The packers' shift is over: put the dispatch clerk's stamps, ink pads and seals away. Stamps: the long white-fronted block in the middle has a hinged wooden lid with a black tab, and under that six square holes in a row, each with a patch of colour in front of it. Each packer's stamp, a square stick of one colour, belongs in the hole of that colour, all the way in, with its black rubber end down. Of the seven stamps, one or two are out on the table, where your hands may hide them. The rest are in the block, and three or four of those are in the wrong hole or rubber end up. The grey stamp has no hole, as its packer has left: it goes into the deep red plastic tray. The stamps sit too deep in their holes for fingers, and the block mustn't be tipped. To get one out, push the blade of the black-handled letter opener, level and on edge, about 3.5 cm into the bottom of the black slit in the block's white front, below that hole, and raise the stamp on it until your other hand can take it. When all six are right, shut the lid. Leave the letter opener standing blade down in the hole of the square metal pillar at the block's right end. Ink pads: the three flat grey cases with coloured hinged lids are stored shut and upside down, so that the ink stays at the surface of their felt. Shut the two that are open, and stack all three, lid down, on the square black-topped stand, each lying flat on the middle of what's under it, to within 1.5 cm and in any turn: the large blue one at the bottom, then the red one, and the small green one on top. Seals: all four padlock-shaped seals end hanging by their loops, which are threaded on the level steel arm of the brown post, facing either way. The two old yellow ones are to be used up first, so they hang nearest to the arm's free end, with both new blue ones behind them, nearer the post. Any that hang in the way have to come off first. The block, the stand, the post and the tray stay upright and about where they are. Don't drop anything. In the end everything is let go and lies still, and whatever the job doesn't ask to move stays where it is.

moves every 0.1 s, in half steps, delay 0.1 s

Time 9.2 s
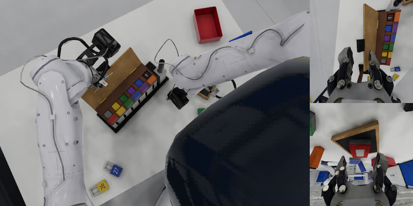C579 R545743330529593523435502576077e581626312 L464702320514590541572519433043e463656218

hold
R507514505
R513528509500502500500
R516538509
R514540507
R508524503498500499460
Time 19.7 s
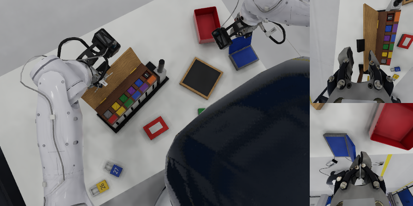C579 R578740368501600498454502589000e611624318 L464702320514590541572519433043e463656218

R523486455
R525494454
R526504452e532480496
R523512455e525488495
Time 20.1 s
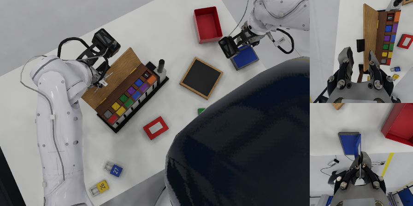C579 R583738359500600498454502589000e621618317 L464702320514590541572519433043e463656218

R523522460
R522530462
R521538463
R519544469
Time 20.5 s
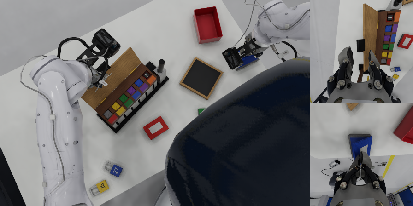C579 R587743351500600499454501589000e625618316 L464702320514590541572519433043e463656218

R512528482
R507522490
R502524497
R502518497
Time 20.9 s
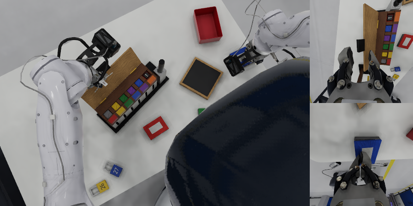C579 R589749348500600498454502589000e624621316 L464702320514590541572519433043e463656218

R501508498
R498490503505500489540
R494478508511500481540
R484484509513498477540
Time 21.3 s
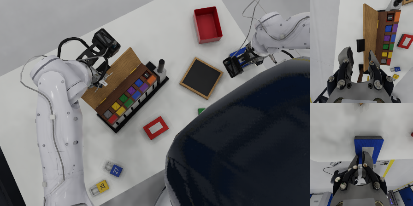C579 R590749348506600501455502589019e622622317 L464702320514590541572519433043e463656218

R483494510514498476540
R484500506511498481540e463518504
R487502508509498480536e463522501
R489502509511500476521
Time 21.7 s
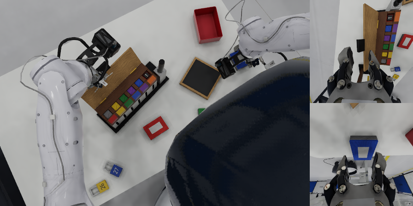C579 R587747350523597510454502589075e614623318 L464702320514590541572519433043e463656218

R485502507510500478509
R489502502505498489500
R496502502
hold
